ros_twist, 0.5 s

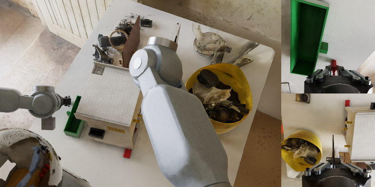R 434 -89 390, 38 9 -92, -22 97 0, 4. L 379 304 24, 42 21 -88, -46 89 0, 17. Camera 43 -229 1156, 40 22 -89, 47 -88 0

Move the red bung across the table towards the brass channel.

right_twist: {linear: {x: 0.077, y: 0.050, z: 0.052}, angular: {x: -0.01, y: 0.01, z: -0.02}}
right_gripper: {position: 0.000}
left_twist: {linear: {x: 0.000, y: -0.001, z: 0.075}, angular: {x: -0.01, y: 0.00, z: 0.00}}
left_gripper: {position: 0.000}
